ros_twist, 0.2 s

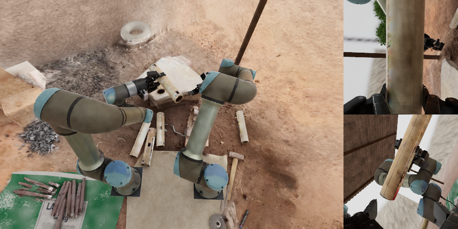R 484 -132 441, -56 75 35, 10 48 -87, 87. L 497 45 523, 55 -82 -16, -11 12 -99, 52. Camera -175 -24 1287, 50 1 -87, 3 -100 1

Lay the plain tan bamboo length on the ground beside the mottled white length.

right_twist: {linear: {x: 0.021, y: 0.105, z: 0.107}, angular: {x: -0.16, y: 0.99, z: 0.22}}
right_gripper: {position: 0.088}
left_twist: {linear: {x: 0.005, y: -0.036, z: 0.052}, angular: {x: -0.12, y: -0.17, z: -0.12}}
left_gripper: {position: 0.012}
